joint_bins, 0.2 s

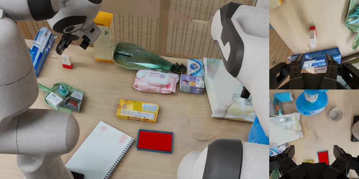R joints -1 -39 0 -154 0 113 44, 327 -254 309, -3 0 -100, -100 0 3, 85. L joints 12 9 -2 -138 55 145 18, 490 399 125, 7 48 -87, -99 15 1, 46. Camera -328 -112 1041, 59 16 -79, 27 -96 0

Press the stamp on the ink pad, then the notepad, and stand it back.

128 128 128 128 128 128 128 255 127 131 129 129 135 129 122 138
